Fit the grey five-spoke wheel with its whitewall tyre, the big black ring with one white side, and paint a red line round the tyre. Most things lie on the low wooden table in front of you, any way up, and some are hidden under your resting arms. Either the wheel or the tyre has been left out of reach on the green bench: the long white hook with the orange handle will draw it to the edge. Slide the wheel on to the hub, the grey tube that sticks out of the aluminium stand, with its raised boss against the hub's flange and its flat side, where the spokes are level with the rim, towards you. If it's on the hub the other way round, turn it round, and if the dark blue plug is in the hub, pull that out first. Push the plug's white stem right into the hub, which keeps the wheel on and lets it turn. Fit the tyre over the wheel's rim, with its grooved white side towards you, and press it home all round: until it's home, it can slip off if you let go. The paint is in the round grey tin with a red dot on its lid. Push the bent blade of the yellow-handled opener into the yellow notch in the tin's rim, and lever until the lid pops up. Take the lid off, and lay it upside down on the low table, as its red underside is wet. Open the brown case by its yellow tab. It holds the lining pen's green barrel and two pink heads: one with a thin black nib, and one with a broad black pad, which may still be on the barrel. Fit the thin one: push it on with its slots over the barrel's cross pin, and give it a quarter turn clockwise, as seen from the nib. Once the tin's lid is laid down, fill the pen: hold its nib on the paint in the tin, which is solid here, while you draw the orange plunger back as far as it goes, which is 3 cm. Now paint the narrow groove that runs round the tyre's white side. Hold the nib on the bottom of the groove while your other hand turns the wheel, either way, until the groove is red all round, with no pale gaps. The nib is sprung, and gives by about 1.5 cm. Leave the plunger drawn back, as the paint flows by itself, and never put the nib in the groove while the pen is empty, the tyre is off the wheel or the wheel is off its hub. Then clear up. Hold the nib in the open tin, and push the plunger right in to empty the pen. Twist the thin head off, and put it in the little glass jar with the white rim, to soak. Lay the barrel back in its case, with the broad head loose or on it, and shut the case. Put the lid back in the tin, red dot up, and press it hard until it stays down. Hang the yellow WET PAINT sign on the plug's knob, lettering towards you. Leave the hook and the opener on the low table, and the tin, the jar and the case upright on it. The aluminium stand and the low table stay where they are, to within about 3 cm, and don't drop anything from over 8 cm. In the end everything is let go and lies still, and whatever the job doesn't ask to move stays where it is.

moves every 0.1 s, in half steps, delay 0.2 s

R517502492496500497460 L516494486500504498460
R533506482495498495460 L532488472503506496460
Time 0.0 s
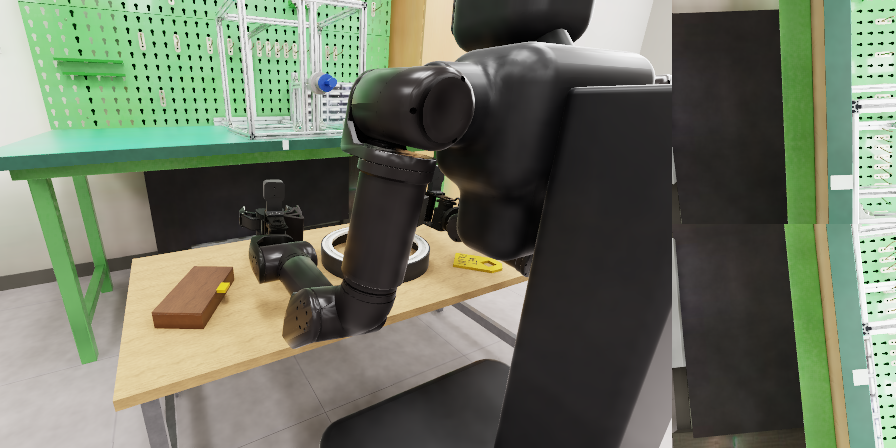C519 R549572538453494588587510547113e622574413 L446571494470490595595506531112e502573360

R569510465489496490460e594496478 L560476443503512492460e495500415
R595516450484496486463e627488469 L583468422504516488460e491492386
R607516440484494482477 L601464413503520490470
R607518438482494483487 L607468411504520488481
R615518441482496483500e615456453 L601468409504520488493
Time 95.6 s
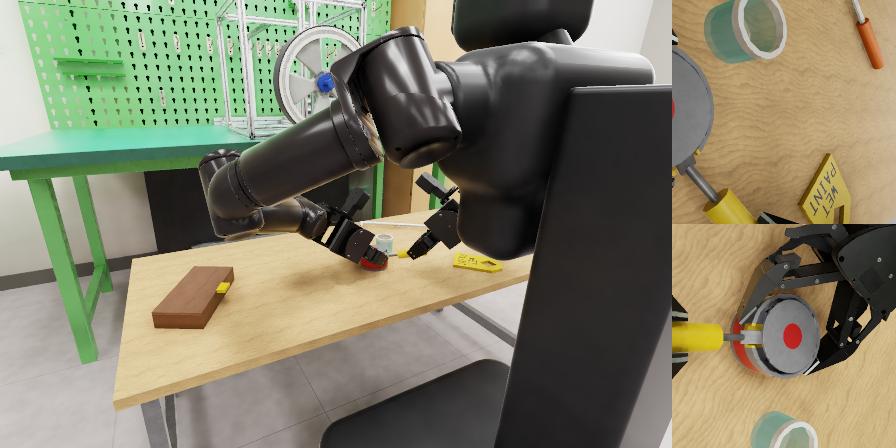C519 R549594461440574532546499589020e661529463 L530603475573557538546500411080e458535381

R505506493
R501500496
hold
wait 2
R498490500494502487490
R496482499487502476490
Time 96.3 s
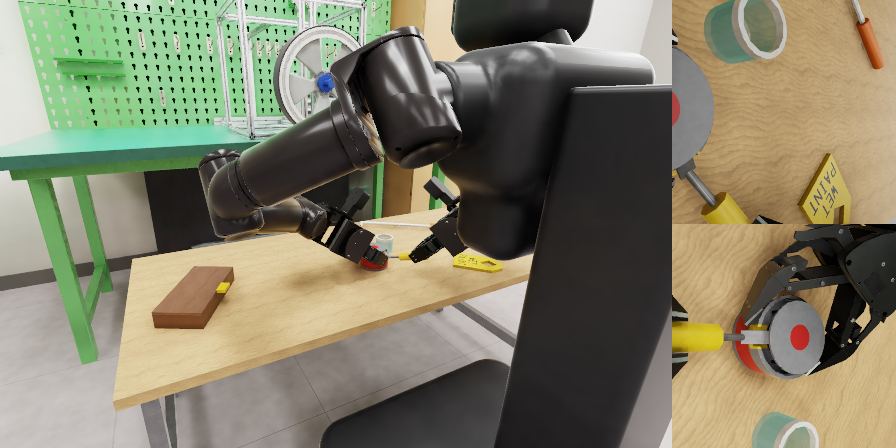C519 R550595460437571532546500589020e663529461 L530603475573557538546500411080e458535381

R498474502487498476490
R508476501487498476490
R534476499494498485490 L500500498500500500517
R555474499499496496490 L500500498500500500517
R553500495504482517490 L500500500500500500514
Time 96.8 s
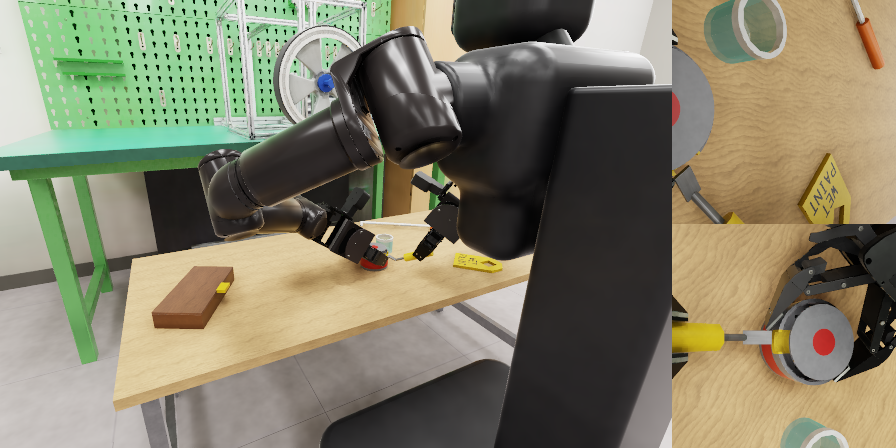C519 R554591458454585523546501589020e660526465 L529603475573557538546500411082e458535381

R527510496505478523490 L502496500500500500505
R534528488506468531490 L502496500
R526532487510458546490 L498468500
R536534487508468529490e558468445 L500466500
R543546478508462533490e538484457 L498448502
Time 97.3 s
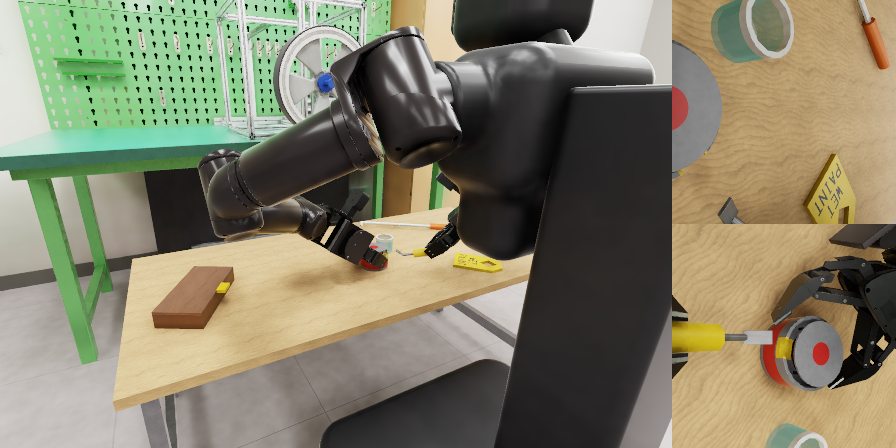C519 R560591458429569515524503597020e674518456 L529603474572558537546499411096e457534380

R530546484505466535490 L493432495493490509500
R542566491505474525490 L487416494485478518500
R523556497502486512490 L495424493478466529492
R512550502 L497444492469456538492
R500524498 L506450489466456542494
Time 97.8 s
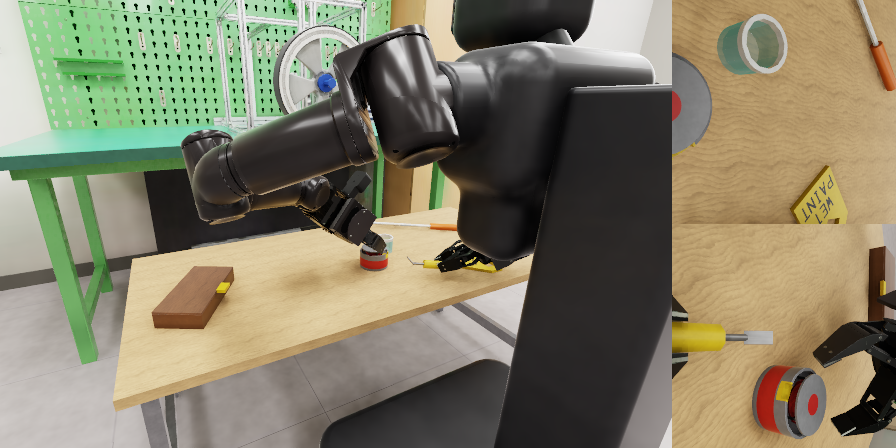C519 R567602455413549498497499600020e681517449 L524592472556572540563494422095e455527382

R500508498 L503448496468456542500
L498460500473464533500e553486590
L496468499476470527500e541468574
L497476504488484517500e522472543
L497490510499496506500
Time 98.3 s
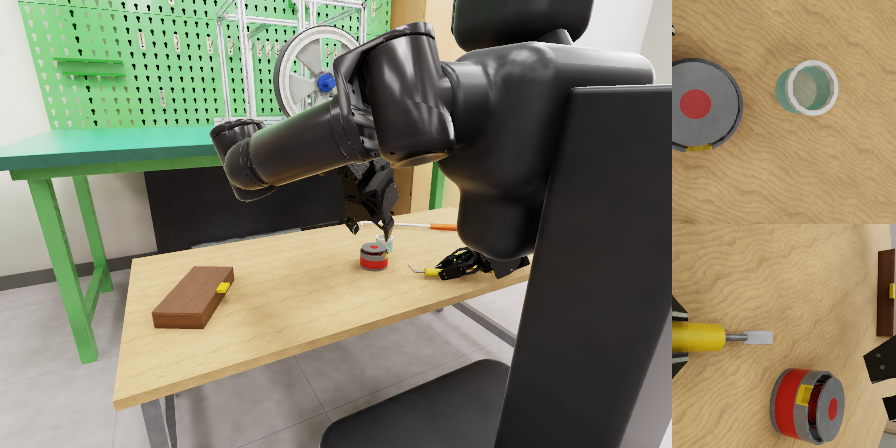C519 R567605455413549498497499600020e680520449 L524584468519594530586499450089e461523398

L497498504
hold
L502496502
L504496501
L504496501
L502496500
L502496500
L504496501
L504496501
L504496501
L504496501
L504496501
L504496501
L504496503
hold
